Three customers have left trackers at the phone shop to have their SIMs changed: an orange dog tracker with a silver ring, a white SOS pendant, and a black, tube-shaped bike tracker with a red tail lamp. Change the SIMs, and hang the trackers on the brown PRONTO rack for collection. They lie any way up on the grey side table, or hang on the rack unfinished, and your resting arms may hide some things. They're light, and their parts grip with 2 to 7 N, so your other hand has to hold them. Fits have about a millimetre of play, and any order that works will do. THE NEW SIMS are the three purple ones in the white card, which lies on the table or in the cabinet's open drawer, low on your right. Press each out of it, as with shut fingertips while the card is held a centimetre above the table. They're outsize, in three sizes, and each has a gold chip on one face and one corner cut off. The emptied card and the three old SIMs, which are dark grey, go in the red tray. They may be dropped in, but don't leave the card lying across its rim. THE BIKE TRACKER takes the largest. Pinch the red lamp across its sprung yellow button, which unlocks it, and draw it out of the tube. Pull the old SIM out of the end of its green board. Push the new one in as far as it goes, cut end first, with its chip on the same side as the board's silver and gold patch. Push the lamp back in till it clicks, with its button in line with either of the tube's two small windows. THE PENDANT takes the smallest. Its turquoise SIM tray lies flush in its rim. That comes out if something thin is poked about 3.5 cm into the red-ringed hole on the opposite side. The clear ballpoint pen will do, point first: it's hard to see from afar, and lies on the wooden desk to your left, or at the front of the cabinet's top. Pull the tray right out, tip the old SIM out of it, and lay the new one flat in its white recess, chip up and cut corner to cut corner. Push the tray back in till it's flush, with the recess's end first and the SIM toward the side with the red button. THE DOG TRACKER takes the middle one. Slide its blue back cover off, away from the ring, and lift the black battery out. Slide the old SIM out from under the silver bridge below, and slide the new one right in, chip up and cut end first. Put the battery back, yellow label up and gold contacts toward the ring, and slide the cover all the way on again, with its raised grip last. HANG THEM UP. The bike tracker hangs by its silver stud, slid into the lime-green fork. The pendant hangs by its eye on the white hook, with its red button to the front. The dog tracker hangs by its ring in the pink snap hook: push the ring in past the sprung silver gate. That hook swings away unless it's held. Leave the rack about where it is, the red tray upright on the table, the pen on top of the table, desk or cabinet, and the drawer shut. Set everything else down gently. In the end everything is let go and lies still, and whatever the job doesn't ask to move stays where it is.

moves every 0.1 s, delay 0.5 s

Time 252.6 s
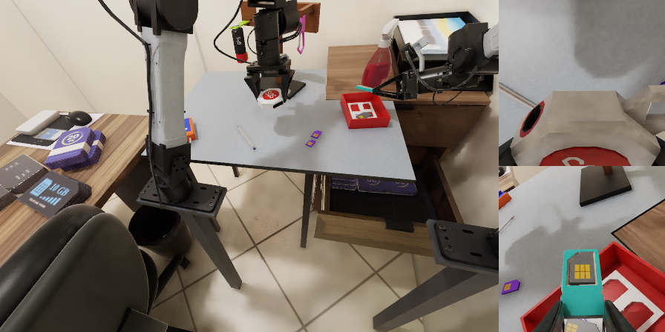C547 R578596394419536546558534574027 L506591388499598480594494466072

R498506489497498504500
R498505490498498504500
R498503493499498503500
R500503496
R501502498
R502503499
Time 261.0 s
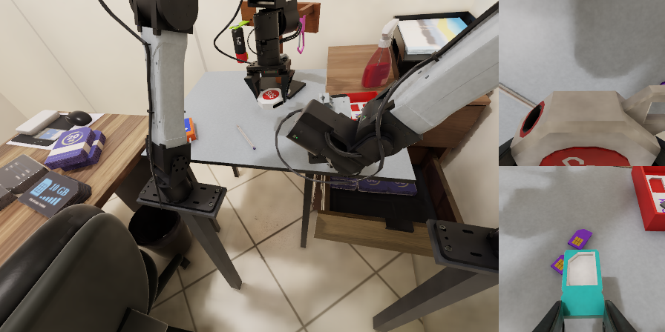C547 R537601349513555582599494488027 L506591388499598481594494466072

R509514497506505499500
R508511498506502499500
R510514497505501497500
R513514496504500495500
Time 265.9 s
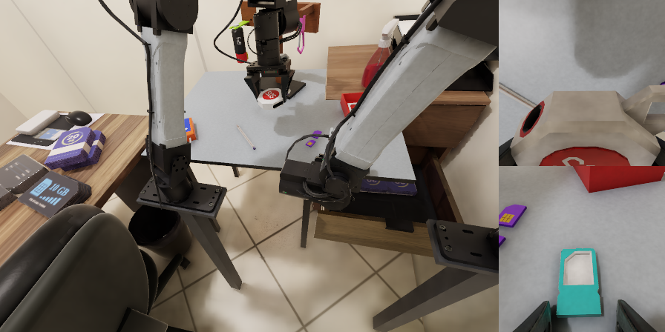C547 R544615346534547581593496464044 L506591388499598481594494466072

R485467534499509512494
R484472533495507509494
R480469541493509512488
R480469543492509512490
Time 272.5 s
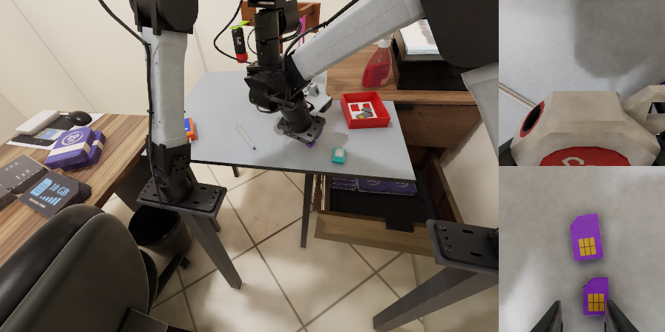C547 R529614368528589535575502434029 L506591388499598481594494466072

R501503500
R501503500
R501503500
R501503500
R501503500
R501503499
R501503499
R501503499499500500495
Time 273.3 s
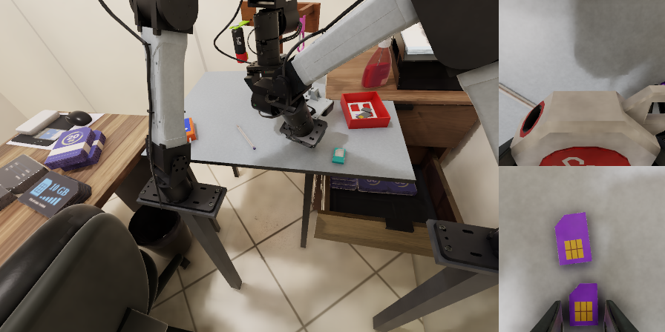C547 R530616367530589534575500434029 L506591388499598481594494466072

R501503499499500500495
R501503499499500500490
R501503498499500500490
R501503498498500500490
R501503497498500500491
R501503497498500500495
R501503497498500500495
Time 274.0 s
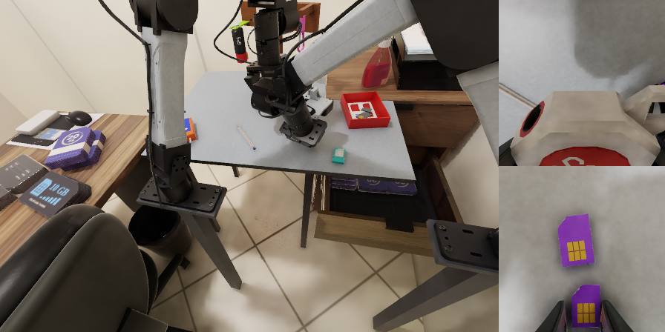C547 R530616368530589535575500434023 L506591388499598481594494466072

R501503497498500500495
R501503497498500500505
R501503497
R501503497
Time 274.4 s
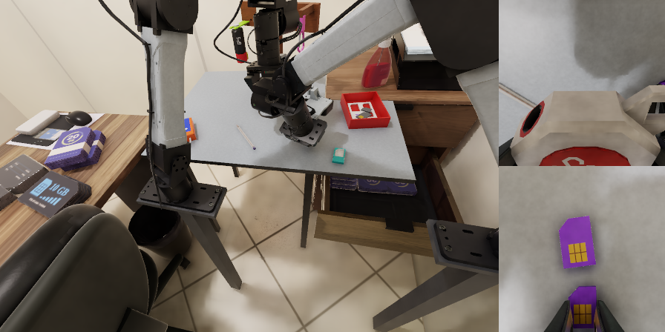C547 R530616368530589535575500434017 L506591388499598481594494466072

R501503497
R501503497
R501503497
R501503497
R501503497
R501503497
R501503497
R501503497
R501503497
R497478500500500502500
R494454503502500505500
R486439499503498506500
R474426498507496509500
R473433500509496511500
R476448488509494511500
R483464472507492509500
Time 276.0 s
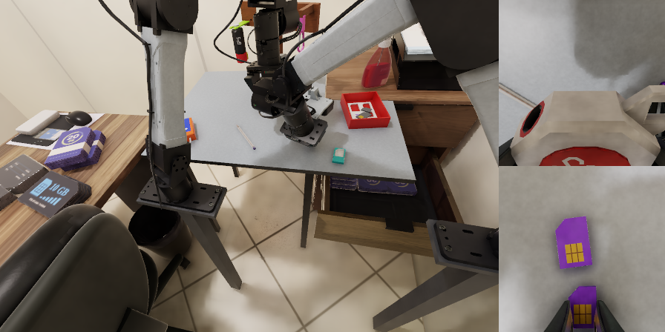C547 R531616367532589533575497434017 L506591388499598481594494466072

R489474459505490506500
R489476467504492506500
R493475469505492507500
R498474467505492508500
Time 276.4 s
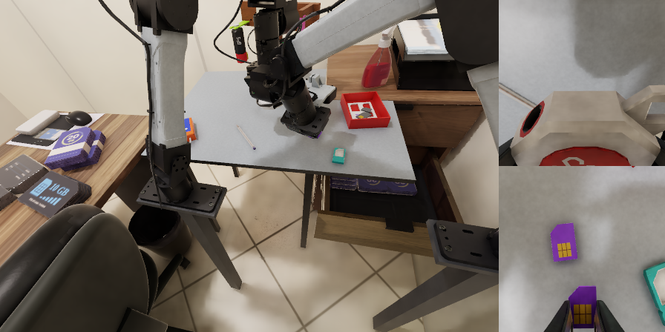C547 R531606366533589531576495435017 L506591388499598481594494466072

R501473462505490507500
R509472475505489508500
R520474488505490507500
R529475495504489506500
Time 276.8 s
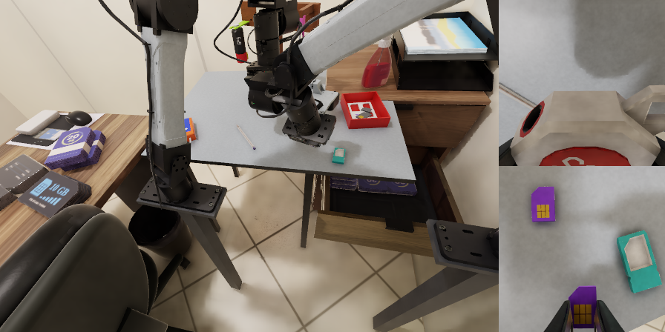C547 R531605355530589533581494442017 L506591388499598481594494466072

R524478514504489505500
R517481529504488505500
R510483535504487504500
R506483522503488503500
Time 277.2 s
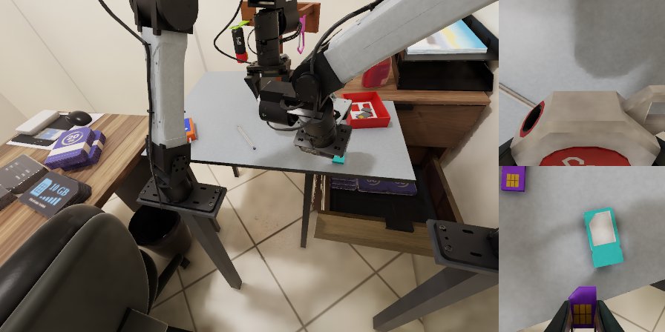C547 R536604344526590536586496449017 L506591388499598481594494466072

R499490511503490502500
R494496504503493503500
R494500503503495503500
R496501503502497503500
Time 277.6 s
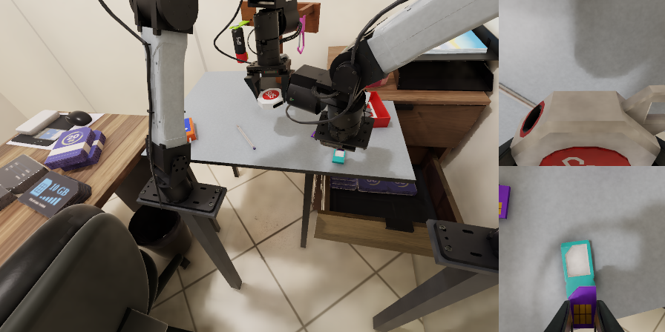C547 R545604349521590538589499455017 L506591388499598481594494466072

R497502502501498502500
R496499502502499502500
R495498503503499503500
R495497503503499503500
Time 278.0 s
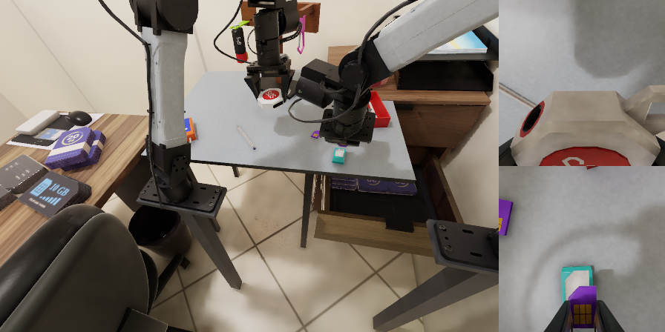C547 R547606353518590540593498463017 L506591388499598481594494466072

R495497503503499503500
R495496503502499502500
R495493503503499503500
R494491503503500503500
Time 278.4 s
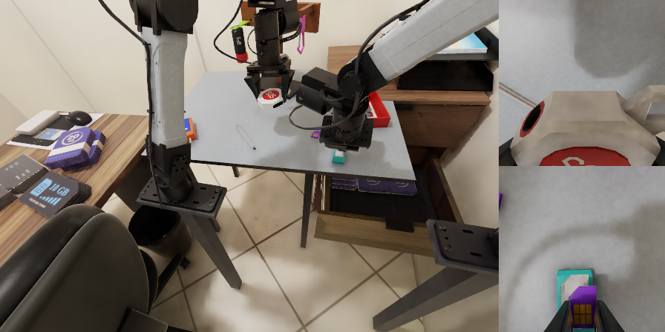C547 R547610353518590539593496464017 L506591388499598481594494466072

R494488503503500504500
R494488503503500504500
R494487504504500504500
R494487504504500504500
